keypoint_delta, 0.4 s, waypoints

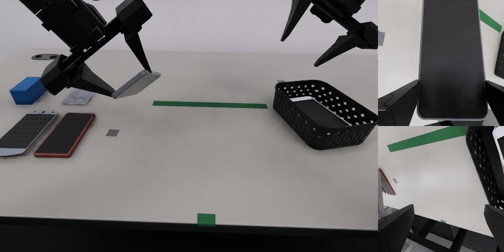R 215 136 435, -55 82 -15, 82 49 -29, 79. L -98 166 355, 53 83 17, 80 -55 21, 70. Camera 302, 0 59 81, 100 -1 0

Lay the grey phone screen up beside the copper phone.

R497500512568564463608505524 L497541459429544537423485567
